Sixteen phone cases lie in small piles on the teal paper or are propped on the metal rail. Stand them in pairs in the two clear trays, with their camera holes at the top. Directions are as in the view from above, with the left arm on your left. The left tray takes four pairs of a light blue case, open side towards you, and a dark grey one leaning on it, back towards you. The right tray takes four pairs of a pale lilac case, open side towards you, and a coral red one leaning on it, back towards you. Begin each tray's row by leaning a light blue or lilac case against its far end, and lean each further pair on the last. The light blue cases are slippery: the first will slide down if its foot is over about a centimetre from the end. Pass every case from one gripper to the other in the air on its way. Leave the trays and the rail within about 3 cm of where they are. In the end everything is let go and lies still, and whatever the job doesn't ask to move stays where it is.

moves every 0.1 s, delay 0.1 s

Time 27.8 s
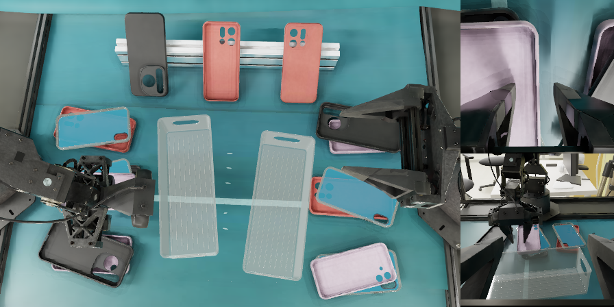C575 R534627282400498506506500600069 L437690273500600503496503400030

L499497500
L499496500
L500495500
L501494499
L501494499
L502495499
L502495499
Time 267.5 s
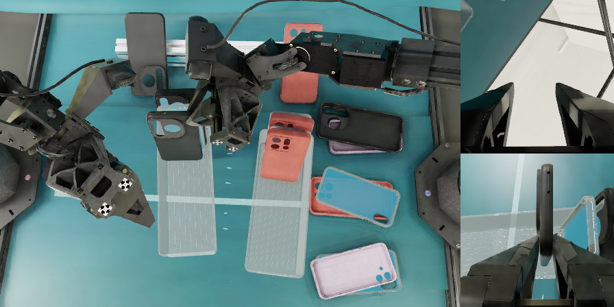C575 R483648298428568486495515599009 L471622264558571461555430454033

R503516502 L499520506499496507500
R503517502 L499520507499495508500
R503514502 L499519506500497507500
R503512501 L499520505501499506500
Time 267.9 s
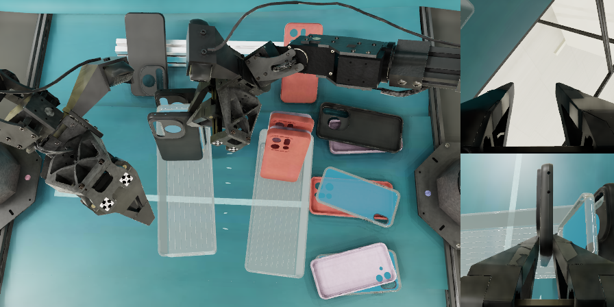C575 R483651299428567486495515599009 L471622264558572461558430458033

R503509499 L500520505501499506500
R503510499 L500520505502499506500
R503509500 L500520505502499505500
R503508500 L500519504502500505500
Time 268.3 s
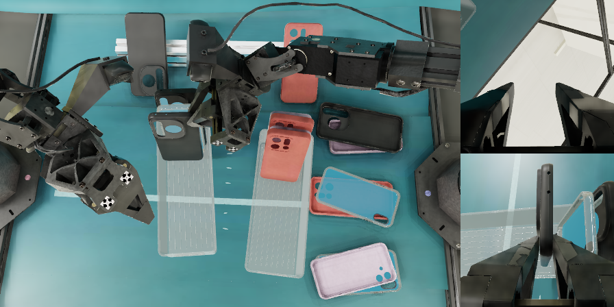C575 R483651299428567486495515599009 L471622265558572461559430459033

R503508500 L500519504501500505500
R503508499 L500520504501500505500
R503508500 L500519504502500505500
R503508499 L500520505502500505500
R503506499 L500520504502500505500
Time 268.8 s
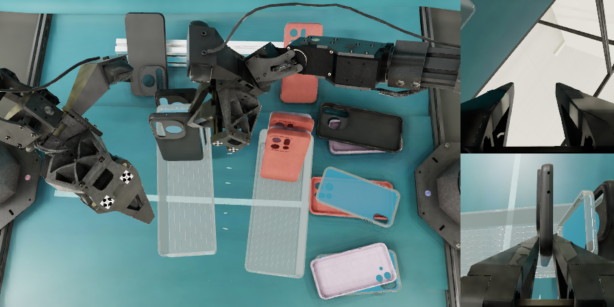C575 R483652299428568486495516599009 L471622265558572461559430459033

R502504500 L500520504502500505500
R501504500 L500520505502500505500
R501504499 L500521504502500506500
R501503500 L499521504502500506500
R501503499 L500520504502500505500
R501503501 L500520504502500505500
R501502500 L500520504502499505500
R501503500 L500519504502500505500
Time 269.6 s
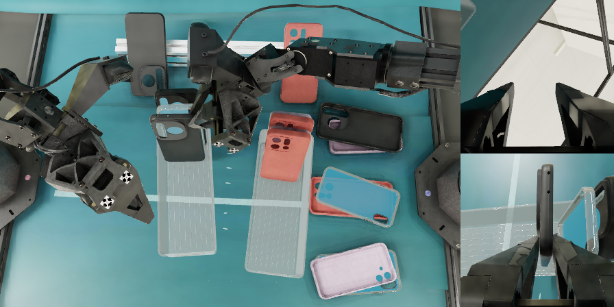C575 R483652299428568485495516599009 L471622265558572461559430459033

R501503499 L500519503501500505500
R501503499 L500521503501500506500
R501502500 L500520504502500506500
R501503499 L500520504502500506500
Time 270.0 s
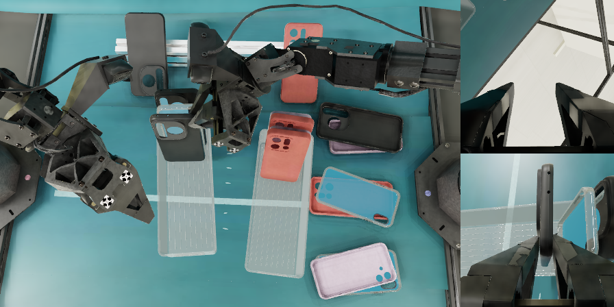C575 R483653299428568485495516599009 L471622265558572461559430459033

R501503500 L500520503502500505500
R501502499 L501520504501499505500
R501503500 L500520503501500505500
R502502500 L500520503502500505500
